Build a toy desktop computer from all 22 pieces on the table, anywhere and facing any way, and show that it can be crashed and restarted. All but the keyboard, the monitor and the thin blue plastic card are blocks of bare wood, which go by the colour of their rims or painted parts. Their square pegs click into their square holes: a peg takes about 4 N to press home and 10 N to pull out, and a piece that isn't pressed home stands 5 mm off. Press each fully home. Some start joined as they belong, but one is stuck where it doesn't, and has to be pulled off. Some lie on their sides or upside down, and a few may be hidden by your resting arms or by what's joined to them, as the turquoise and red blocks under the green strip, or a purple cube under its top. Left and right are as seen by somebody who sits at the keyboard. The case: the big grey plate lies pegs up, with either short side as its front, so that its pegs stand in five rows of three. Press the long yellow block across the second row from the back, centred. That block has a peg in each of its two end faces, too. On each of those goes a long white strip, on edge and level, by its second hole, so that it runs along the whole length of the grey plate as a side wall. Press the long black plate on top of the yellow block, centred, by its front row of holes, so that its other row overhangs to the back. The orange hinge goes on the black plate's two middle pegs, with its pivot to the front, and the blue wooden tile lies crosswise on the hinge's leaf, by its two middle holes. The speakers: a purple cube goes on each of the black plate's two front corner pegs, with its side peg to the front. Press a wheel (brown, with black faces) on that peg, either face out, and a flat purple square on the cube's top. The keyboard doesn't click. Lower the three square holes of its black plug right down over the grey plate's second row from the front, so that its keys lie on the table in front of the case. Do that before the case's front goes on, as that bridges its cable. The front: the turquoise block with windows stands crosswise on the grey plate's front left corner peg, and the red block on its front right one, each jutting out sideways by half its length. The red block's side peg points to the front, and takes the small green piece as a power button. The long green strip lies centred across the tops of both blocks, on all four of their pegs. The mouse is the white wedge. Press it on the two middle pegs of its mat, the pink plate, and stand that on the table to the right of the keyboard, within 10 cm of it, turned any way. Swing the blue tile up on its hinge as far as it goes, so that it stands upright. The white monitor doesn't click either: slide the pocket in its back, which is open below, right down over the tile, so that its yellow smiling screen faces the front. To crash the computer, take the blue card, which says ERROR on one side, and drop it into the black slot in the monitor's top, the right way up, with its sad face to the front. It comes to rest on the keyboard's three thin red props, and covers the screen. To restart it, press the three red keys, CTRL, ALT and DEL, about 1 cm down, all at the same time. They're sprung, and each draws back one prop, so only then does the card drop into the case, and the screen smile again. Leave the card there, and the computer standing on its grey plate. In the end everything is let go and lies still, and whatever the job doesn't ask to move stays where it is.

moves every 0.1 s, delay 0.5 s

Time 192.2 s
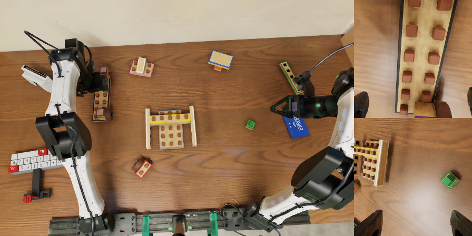C569 R579676323443578525582554519060 L417709358498600506599501516092

L506511499499505500500
L506511498498504500500
L506508498498504500500
L506506499499504500500
L506506499499503500500
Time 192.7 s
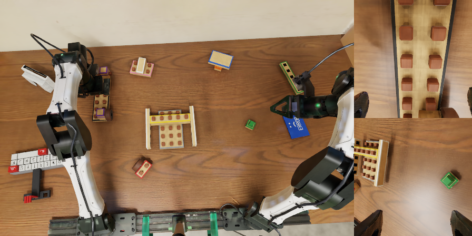C569 R579676323443578525582554519060 L418714358498600506600502508092

L506506499499503500500
L506506499499503499500
L506506499499503499500
L506506499499503499500
L506506499499503500500
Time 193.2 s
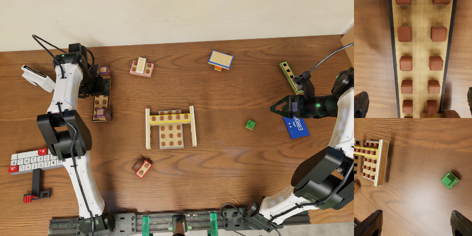C569 R579676323443578525582554519060 L418715357498600505600502507092

L505506499499503500500
L505505499
L504504499
L504504499
L504504499
L504504500
L504503500
L504503500
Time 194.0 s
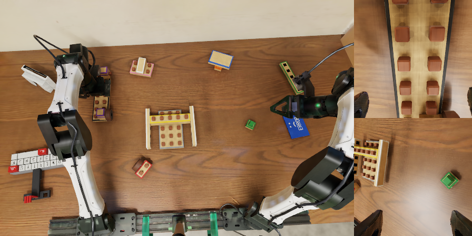C569 R579676323443578525582554519060 L418716357498600505600502506092

L504503500
L504503500
L504503500
L504503500
L503503500
L502503500
L501503499
L501503499
L501503499
L501502499
L500502499
L500511499498500499500
L500518499
L500522498497500499500
L500517496496500499500
L500514497497500499500
L499511499
L499511499498500499500
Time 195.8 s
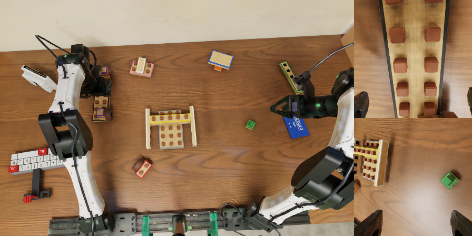C569 R579676323443578525582554519060 L419717358498600505600502504092

L499513498497500499500
L499514498497500499500
L499511499
L499507501
L499504501
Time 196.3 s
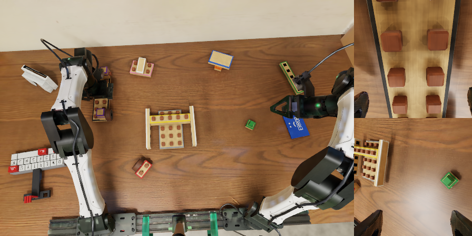C569 R579676323443578525582554519060 L419722357498600503600502504092

L499504499
L499504499
L499504499
L499504498499499499460
L499504499499499499460
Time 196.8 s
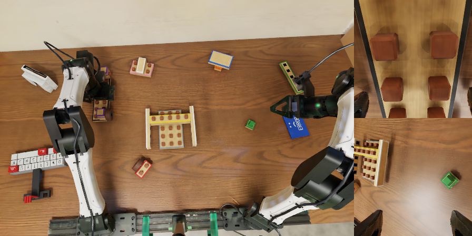C569 R579676323443578525582554519060 L419726357499600500600501503092

L499504498499499499460
L500504499499499499460
L500504498499499499460
L500504499499499499460
L500504499
L500504499
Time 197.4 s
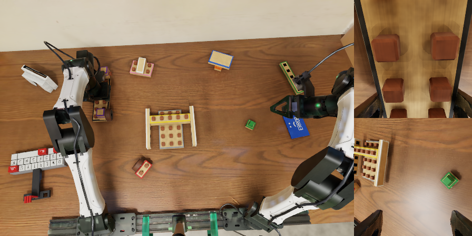C569 R579676323443578525582554519060 L419726357498600501600502503063

L500504499
L500504499
L500504499
L500504499
L500504499
L500504499
L500503499
L500503499
L500489501501499499490
L500475504503500500490
L500462508506500500490
L500450513509500500490
L501446514510507501490
L502445512510513501490
L508447507509520501490
L514446505510524501490
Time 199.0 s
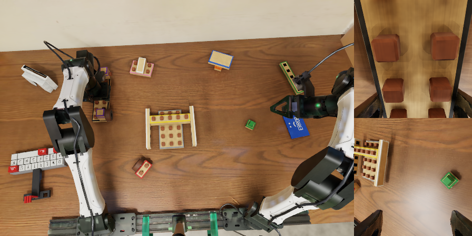C569 R579676323443578525582554519060 L419725356499600499600501503063

L524443503510527501490
L531438500511529501490
L537440496511528500490
L539446492509526500490
L531456491507520499490
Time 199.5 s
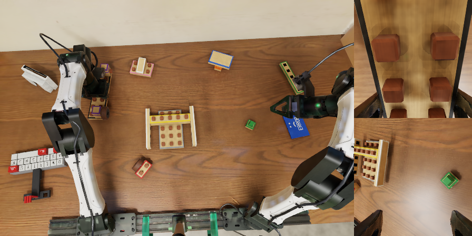C569 R579676323443578525582554519060 L420718356499600498600501492063

L532462489506518499490
L534463487506518499490
L536462487507518499490
L540460487508518499490
L541461486507518499490
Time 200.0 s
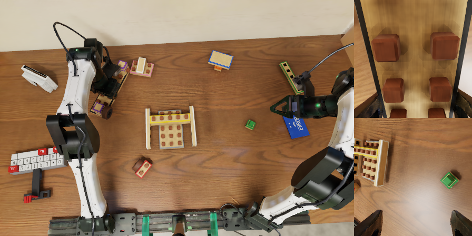C569 R579676323443578525582554519060 L433707355498600503591503459063

L540463487507517498490
L540466486507517498490
L540467484506518498490
L539467484506517498490
L540468485507518498490
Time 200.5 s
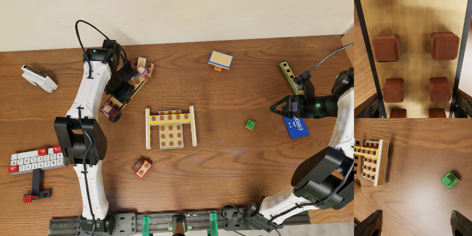C569 R579676323443578525582554519060 L447704350499600502580502439063

L540469484507519497490
L533470486506517497490
L532476485505519498490
L533481485504521498490
L525481488504517498490
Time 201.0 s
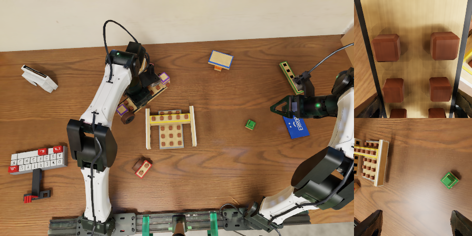C569 R579676323443578525582554519060 L465701345500600503563503423063

L522488488502518499490
L518495490501519499490
L513496492500516499490
L512500492500519499490
L511503494500522499490
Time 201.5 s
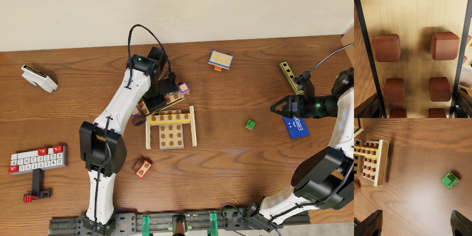C569 R579676323443578525582554519060 L479701340500600503543503410063

L508507495500518499490
L506508496500513499490
L504507497500509499490
L503505498500506498490
L504504498501505498490
